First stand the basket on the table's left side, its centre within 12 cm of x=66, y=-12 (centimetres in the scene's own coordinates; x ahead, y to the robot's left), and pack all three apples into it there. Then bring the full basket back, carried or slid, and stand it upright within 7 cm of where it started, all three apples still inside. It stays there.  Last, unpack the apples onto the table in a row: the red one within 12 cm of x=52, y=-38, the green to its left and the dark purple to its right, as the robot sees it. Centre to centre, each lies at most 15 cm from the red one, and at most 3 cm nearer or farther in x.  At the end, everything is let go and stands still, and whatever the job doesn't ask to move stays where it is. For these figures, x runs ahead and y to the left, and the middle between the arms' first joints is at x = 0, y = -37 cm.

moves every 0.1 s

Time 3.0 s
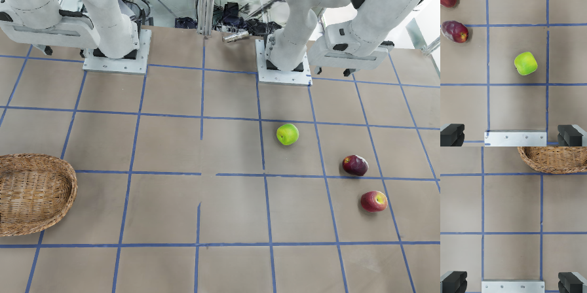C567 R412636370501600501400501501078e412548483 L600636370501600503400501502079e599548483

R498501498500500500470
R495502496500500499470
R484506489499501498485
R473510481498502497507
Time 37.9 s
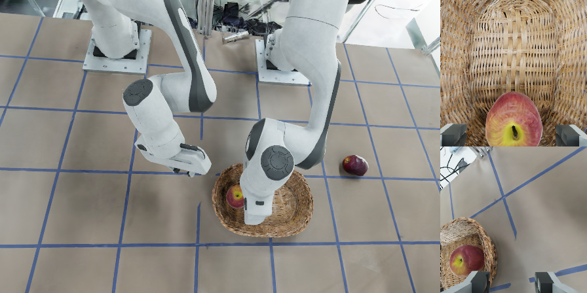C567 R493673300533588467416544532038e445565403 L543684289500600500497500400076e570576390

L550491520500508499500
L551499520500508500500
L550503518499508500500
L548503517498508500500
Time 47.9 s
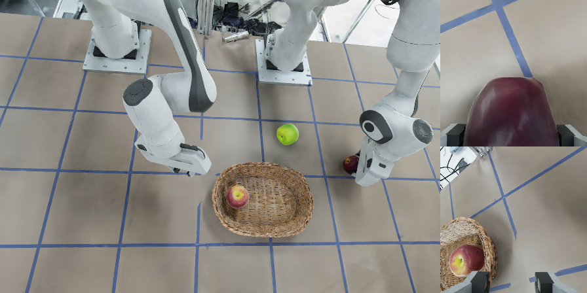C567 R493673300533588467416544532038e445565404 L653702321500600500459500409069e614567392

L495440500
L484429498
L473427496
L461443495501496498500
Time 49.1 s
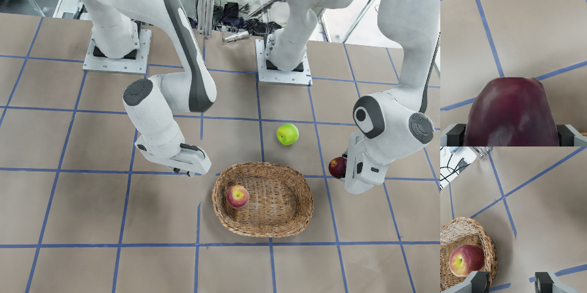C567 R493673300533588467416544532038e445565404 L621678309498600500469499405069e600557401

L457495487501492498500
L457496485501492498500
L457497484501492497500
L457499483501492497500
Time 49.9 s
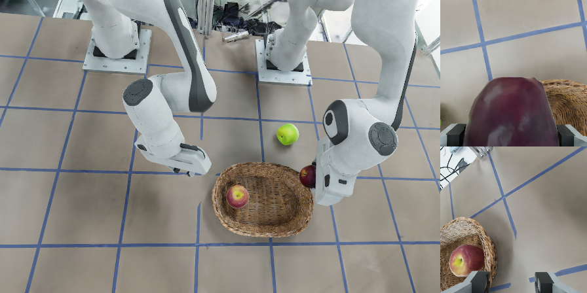C567 R493673300533588467416544532038e445565404 L593676300497600500480499402069e591560399

L458500480501492497500
L458500480501492497500
L458501480501492497500
L458501480500492496500
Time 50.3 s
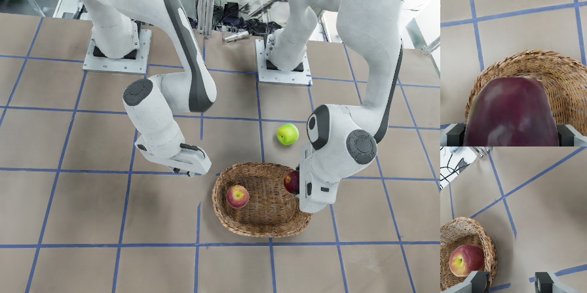C567 R493673300533588467416544532038e445565404 L579676295497600500485500401069e586563396

L458501479500492496500
L461504480500491496500
L464506481501490497500
L470511483501492497500
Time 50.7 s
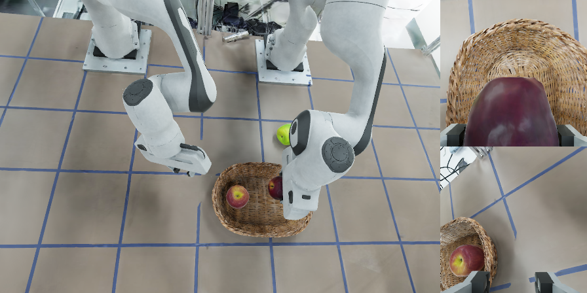C567 R493673300533588467416544532038e445565404 L566677291498600500491500400069e581567393

L475514485500494497500
L481516487500495497500
L485517489500496497500
L489517491500497497500
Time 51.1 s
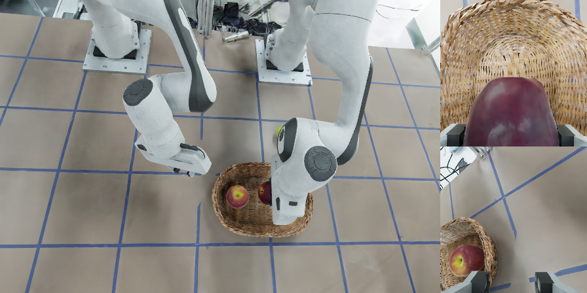C567 R493673300533588467416544532038e445565404 L560681288498600501493501400069e578571390

L491517492499497497500
L492517493499497498500
L493518494499497498500
L494518494498497498500
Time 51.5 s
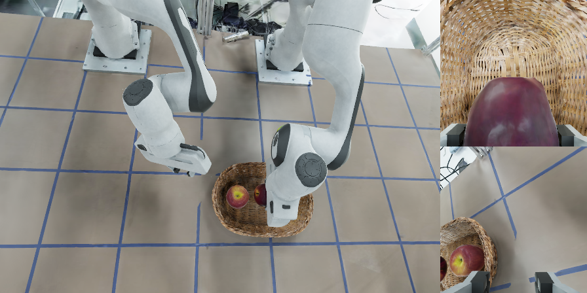C567 R493673300533588467416544532038e445565404 L558687288499600502493502400069e577575388

L495519493498497498500
L496517493497497498500
L497516493497497499500
L497513494497497499500
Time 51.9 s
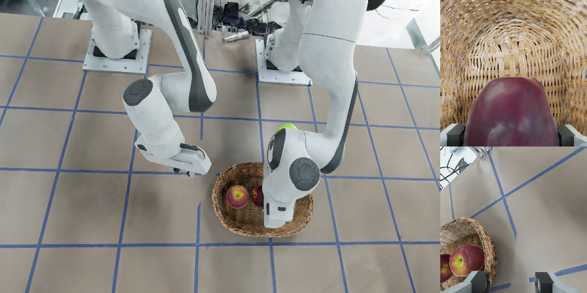C567 R493673300533588467416544532038e445565404 L558692288500600503493503400069e576578386

L498511494497496499500
L498510494497496499500
L498509494497497499500
L498510494497497499500
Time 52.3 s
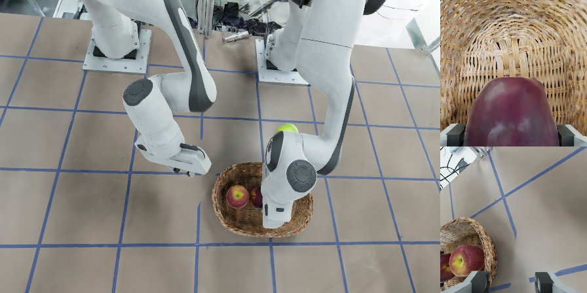C567 R493673300533588467416544532038e445565404 L558695287500600503493503400069e576580385

L498510495497497499500
L498507495497497500500
L497504495497497500500
L498502494497497500500
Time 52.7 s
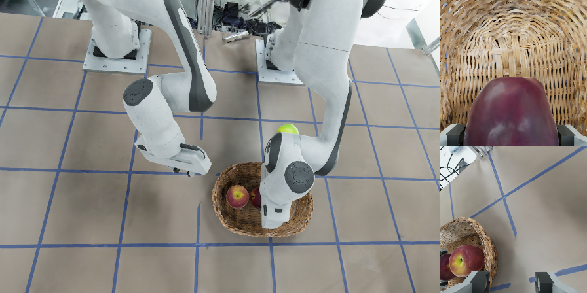C567 R493673300533588467416544532038e445565404 L558697288500600503493503400069e575581384

L498500494497497500500
L498500494497497500500
L499500495497497499500
L499501496497497499500
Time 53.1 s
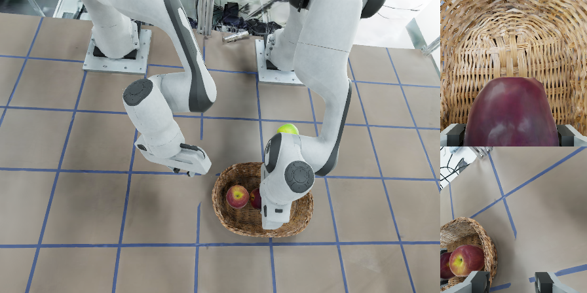C567 R493673300533588467416544532038e445565404 L558697287500600501495501400069e575581384

L499501498
hold
hold
hold
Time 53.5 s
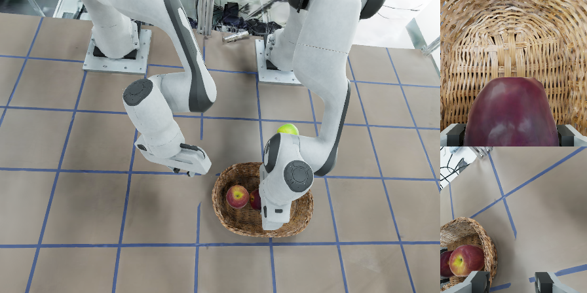C567 R493673300533588467416544532038e445565404 L557697286500600500497500400069e575582384

hold
hold
L502499501
L502499500
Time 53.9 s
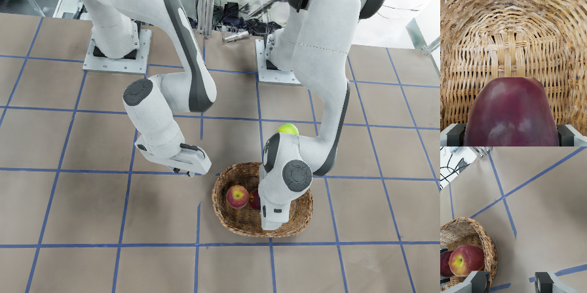C567 R493673300533588467416544532038e445565404 L557697286500600500496500400069e575582384

L502499501
L502499501
L502499501
hold
hold
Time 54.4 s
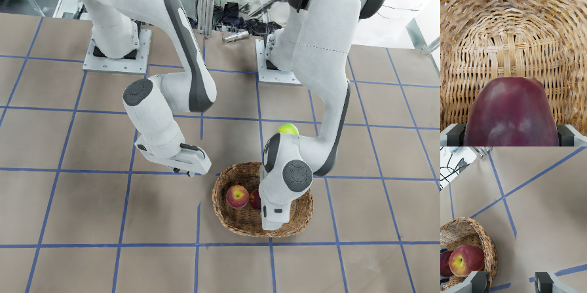C567 R493673300533588467416544532038e445565404 L557697286501600500496500400069e575582384

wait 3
L500500501501500500514
L500500501501500500510
L500500501501500500507
hold
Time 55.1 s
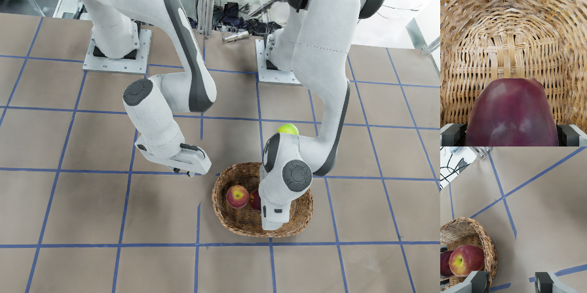C567 R493673300533588467416544532038e445565404 L557697286501600500496500400076e575581384

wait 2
L500499501
L500498501
L501483502
L501469502
L504456511
L508449520
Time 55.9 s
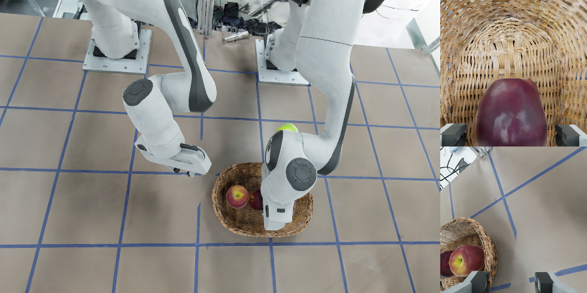C567 R493673300533588467416544532038e445565404 L558691286501600500496500400076e576578386

L511460531500508501500
L514473539501516501500
L516487547501521501500
L518496551500522501500
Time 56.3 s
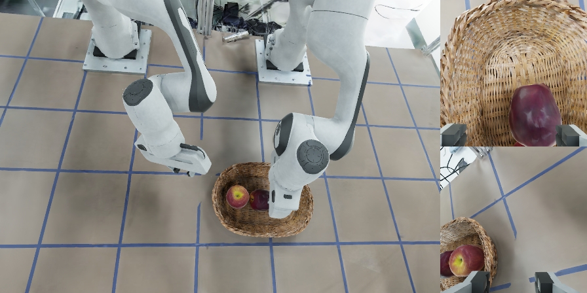C567 R493673300533588467416544532038e445565404 L562683295502600501484502401076e578568393

L518500552499522501500
L518501553499522502500
L518499553498522503500
L518498552498523503500
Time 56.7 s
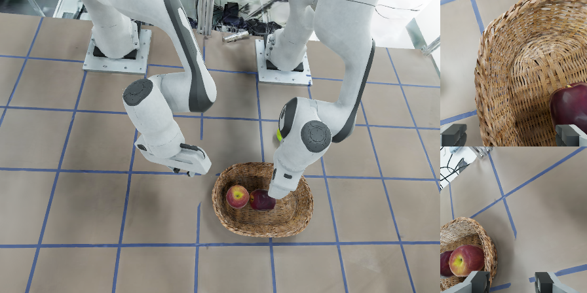C567 R493673300533588467416544532038e445565404 L567685308502600502466503406076e582561399

L518497552498523503500
L518496551498522502500
L517496551497522502500
L517496550497522502500
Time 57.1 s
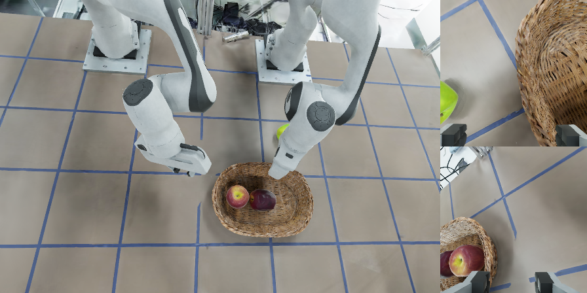C567 R493673300533588467416544532038e445565404 L573686322502600503448504415076e586556405

L516496547497521503500
L515496543497520503500
L514495538497518502500
L512495534497517502500
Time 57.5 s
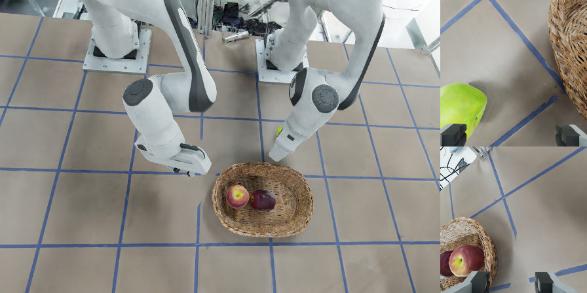C567 R493673300533588467416544532038e445565404 L578687335502600503434503425076e589551412

L510495528497515502500
L508495524497513502500
L507495521497512501500
L507495519497511501500
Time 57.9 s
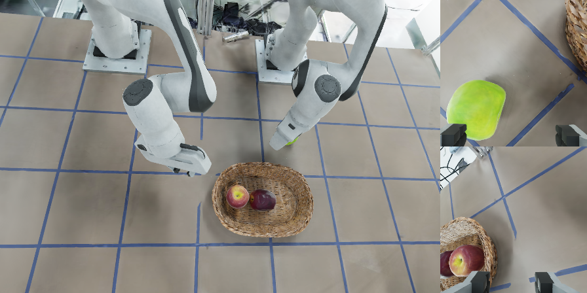C567 R493673300533588467416544532038e445565404 L581687342502600503427503432076e591549416

L507496518497511501500
L507496517497511502500
L507496517497511502500
L507496517497511502500
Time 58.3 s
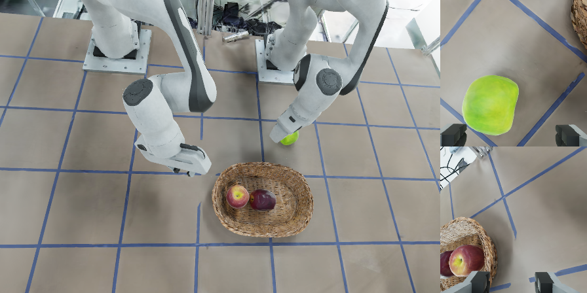C567 R493673300533588467416544532038e445565404 L583688348501600503422503438076e593548418

L506496516497510501500
L506495514497509501500
L505495511497508501500
L504495509496508501500
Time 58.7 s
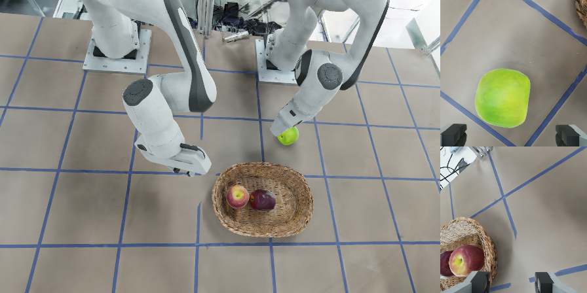C567 R493673300533588467416544532038e445565404 L585688353501600503418503443076e594547421

L504496508496507501500
L504496508497507501500
L504496507497507501500
L505496507497507501500
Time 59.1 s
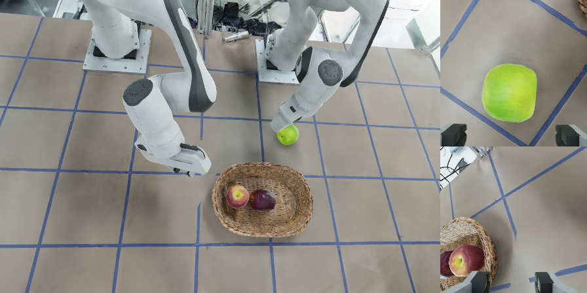C567 R493673300533588467416544532038e445565404 L586688355501600503416503446076e594546422

L504496504497506501500
L503496502497505501500
L502495499497504501500
L501495498497504501500
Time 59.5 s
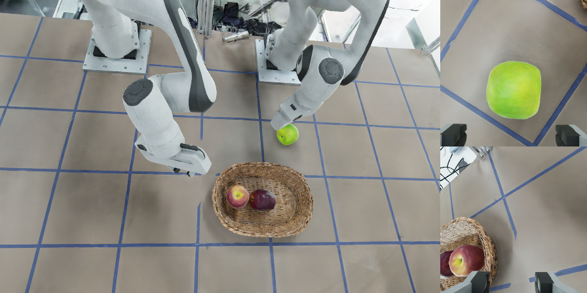C567 R493673300533588467416544532038e445565404 L586688357501600503415503448076e595546423

L501495497497503501500
L501496498497503501500
L501496498497502501500
L500498499
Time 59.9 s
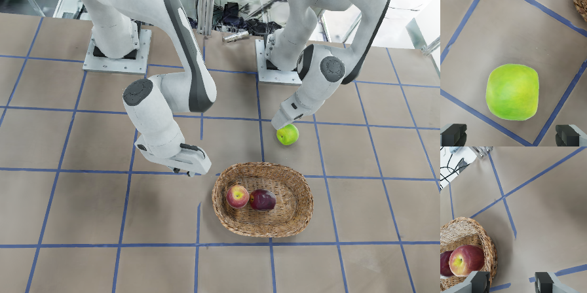C567 R493673300533588467416544532038e445565404 L587687356501600501414501450076e595545424

hold
hold
hold
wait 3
L500506497500502500500
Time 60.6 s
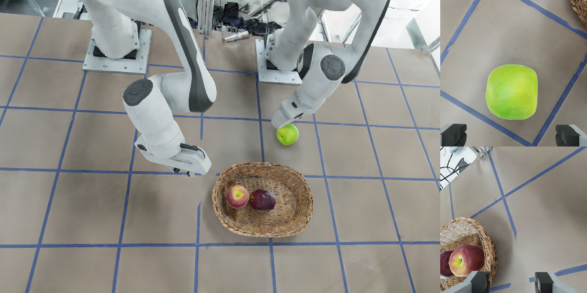C567 R493673300533588467416544532038e445565404 L587687356500600500413500450076e595545424

L501512494500504500500
L501518494501504500500
L501524494501504500500
L501527494501503500500
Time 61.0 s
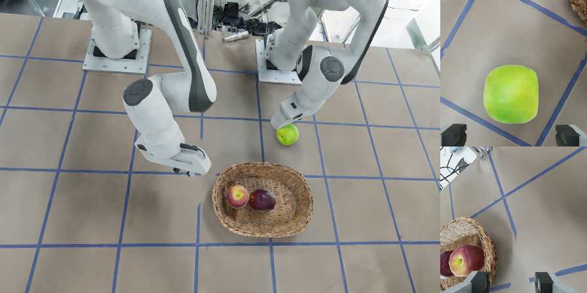C567 R493673300533588467416544532038e445565404 L587689356500600499411499454076e595546422

L500529494
L500529492
L500528491
L500522490
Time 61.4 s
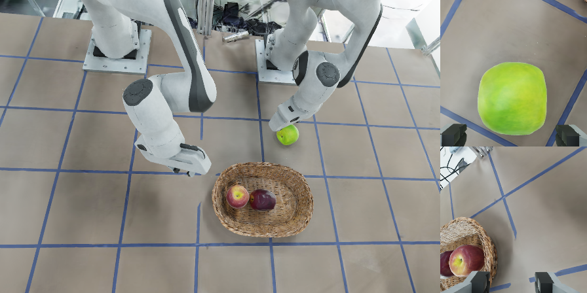C567 R493673300533588467416544532038e445565404 L587695356500600499411499455076e594549416

L501519489
L502517489
L503515488
L504514488
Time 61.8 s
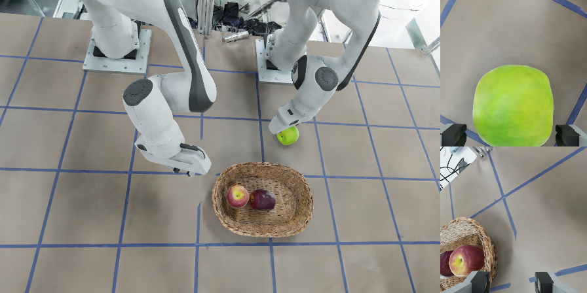C567 R493673300533588467416544532038e445565404 L588698355500600499411499455076e593551412

L504513487
L504511486
L503510485
L503510485
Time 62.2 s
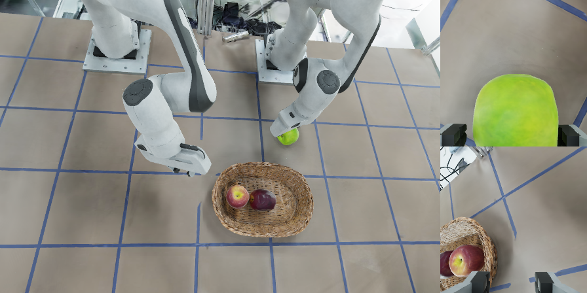C567 R493673300533588467416544532038e445565404 L590699353500600499411499455076e594552410

L502509487
L501509490
L500509492
L499508493
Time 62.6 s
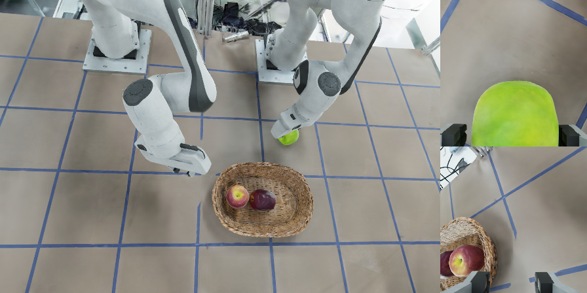C567 R493673300533588467416544532038e445565404 L590699352500600498411499455076e594552409

L499508494
L499507495
L499506496
L500503498
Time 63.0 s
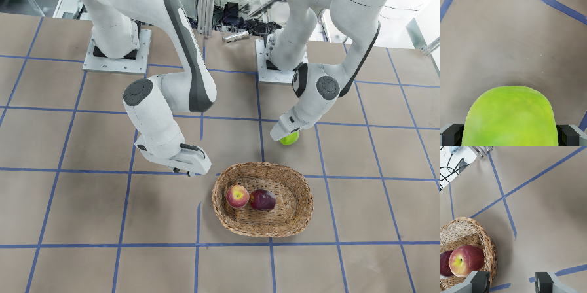C567 R493673300533588467416544532038e445565404 L590701350500600499411500455076e594554407

hold
hold
L500498501
L500498502
